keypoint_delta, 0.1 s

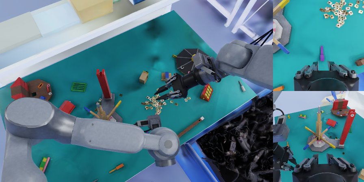R 79 662 311, -72 69 -9, -14 -3 99, 23. L 60 842 186, -4 96 26, 99 0 15, 26. Camera 906, 0 89 45, 100 0 0

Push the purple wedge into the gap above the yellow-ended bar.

R500500500501500495499500504 L500502499504500500496499499
